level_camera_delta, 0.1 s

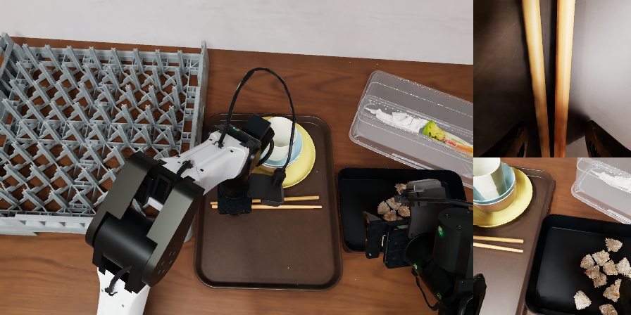R 268 650 225, -10 63 77, 99 1 13, 91. L 5 829 311, 0 100 -3, 1 -3 -100, 38. Camera 846, 1 89 46, 100 -1 0

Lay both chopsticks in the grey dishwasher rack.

R500500500500500500499 L497501502501497502488
